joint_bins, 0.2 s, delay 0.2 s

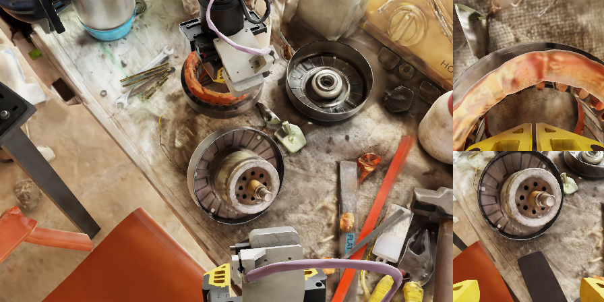R joints 103 114 89 -32 45 47, 5 -24 152, 61 53 -59, 66 -75 1, 61. L joints -49 119 92 -61 14 68, 232 187 55, -16 -18 -97, -88 47 6, 2. Camera -105 -70 693, 34 26 -90, 59 -81 -1

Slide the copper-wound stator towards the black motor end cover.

128 128 128 128 128 128 163 128 129 129 128 128 127 8
